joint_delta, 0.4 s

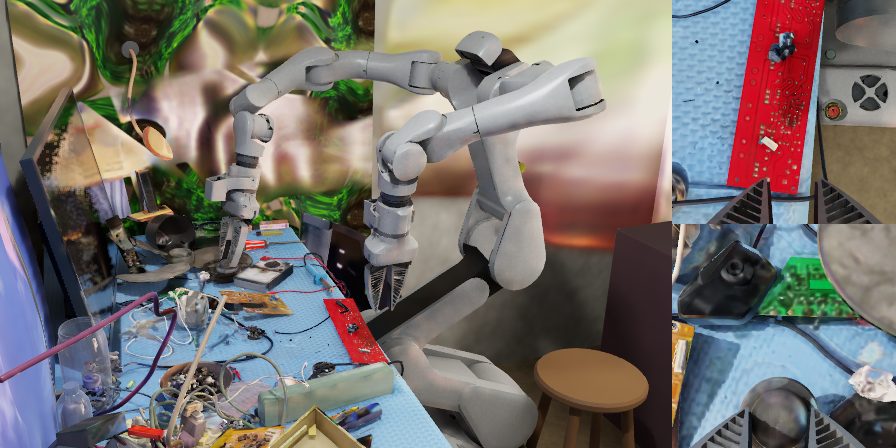R joints 27 -31 -109 -72 137 -56 -37, 619 -113 85, 24 9 -97, 33 -94 -1, 34. L joints -88 76 173 -118 -27 26 -62, 395 339 131, 1 -17 -98, -100 -4 0, 27. Camera 965 1626 817, -32 -88 -34, -94 34 0

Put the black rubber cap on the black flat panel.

R519391488407515516465466 L500500500500500500500501
